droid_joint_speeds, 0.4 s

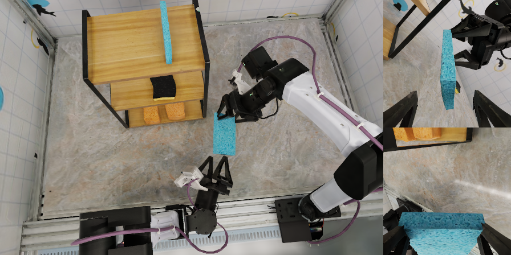R joints 26 102 85 -65 -37 25, 281 -63 169, -13 59 -80, 0 -81 -59, 67. L joints -90 101 25 72 -67 -56, 159 -20 157, 92 -38 -2, -22 -58 78, 60. Camera 28 58 873, 32 -2 -95, -9 -100 -1

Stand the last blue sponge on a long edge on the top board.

[0.00, 0.00, 0.00, 0.00, 0.00, 0.00, 0.41, 0.00, -0.01, 0.00, 0.00, 0.00, 0.00, 0.38]
